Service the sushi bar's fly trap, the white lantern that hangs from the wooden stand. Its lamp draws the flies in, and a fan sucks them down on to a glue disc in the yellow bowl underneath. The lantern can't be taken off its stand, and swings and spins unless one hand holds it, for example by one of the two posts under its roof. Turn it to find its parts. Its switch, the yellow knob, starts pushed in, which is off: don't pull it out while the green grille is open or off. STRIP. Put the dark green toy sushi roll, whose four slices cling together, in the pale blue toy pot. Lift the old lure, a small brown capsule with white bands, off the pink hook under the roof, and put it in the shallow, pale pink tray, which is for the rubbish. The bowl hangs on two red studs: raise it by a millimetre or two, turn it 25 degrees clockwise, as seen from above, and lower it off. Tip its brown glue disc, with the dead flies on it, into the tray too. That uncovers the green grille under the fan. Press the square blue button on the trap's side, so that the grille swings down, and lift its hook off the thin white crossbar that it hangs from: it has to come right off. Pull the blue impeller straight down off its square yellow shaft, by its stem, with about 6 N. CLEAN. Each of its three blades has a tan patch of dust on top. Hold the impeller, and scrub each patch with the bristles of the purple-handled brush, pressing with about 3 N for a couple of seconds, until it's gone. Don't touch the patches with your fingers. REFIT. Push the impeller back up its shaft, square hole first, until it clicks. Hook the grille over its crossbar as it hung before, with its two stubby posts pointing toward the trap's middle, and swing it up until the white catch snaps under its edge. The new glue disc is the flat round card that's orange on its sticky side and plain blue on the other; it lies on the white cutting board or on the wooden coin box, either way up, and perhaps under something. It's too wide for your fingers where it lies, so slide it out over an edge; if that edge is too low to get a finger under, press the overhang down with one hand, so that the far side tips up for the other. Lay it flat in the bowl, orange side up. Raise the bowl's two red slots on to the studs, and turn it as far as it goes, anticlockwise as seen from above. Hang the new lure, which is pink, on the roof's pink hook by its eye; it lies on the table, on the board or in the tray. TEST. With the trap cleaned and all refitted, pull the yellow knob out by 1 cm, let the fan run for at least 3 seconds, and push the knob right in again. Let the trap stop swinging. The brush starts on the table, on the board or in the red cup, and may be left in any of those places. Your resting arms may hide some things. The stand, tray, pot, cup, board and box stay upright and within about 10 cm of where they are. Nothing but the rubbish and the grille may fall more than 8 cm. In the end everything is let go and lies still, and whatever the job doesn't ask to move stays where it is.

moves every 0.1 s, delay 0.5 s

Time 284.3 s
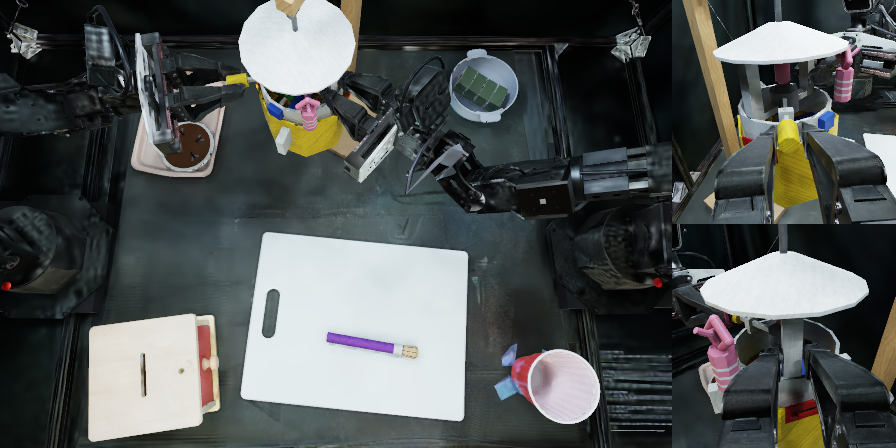C576 R497614325422501562562500578014 L471617326598496520520500402015

R501500502 L495502501
R501500502 L495502501
R501500502 L496502501
R501500502 L495502502
R501500502 L495502502
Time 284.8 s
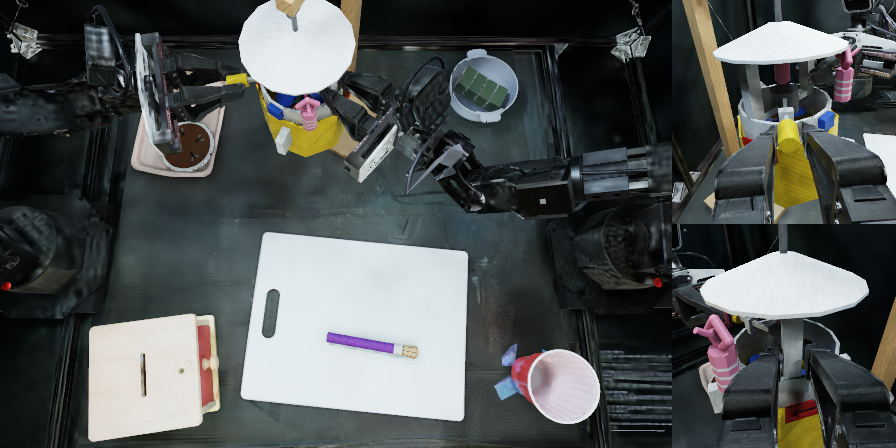C576 R497614325422501562562500578014 L471617326598496520520500402015

R501500502 L496502501
R501500502 L496502501
R501500502 L495502502
R501500502 L495502502
R501500502 L496502501
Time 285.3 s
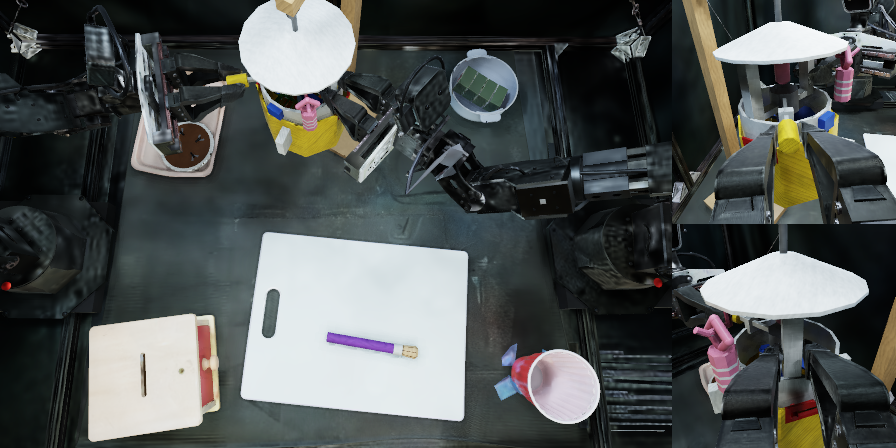C576 R497614325422501562562500578014 L471617326598496520520500402015

R501500502 L496502501
R501500502 L495502502
R501500502 L495502502
R501500502 L496502501
R501500502 L496502501
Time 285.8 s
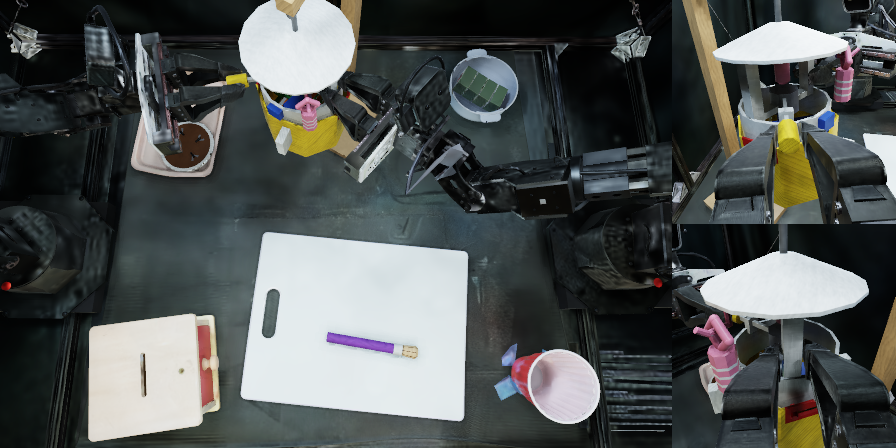C576 R497614325422501562562500578014 L471617326598496520520500402015

R501500502 L495502502
R501500502 L495502502
R501500502 L496502501
R501500502 L496502501
R501500502 L495502502
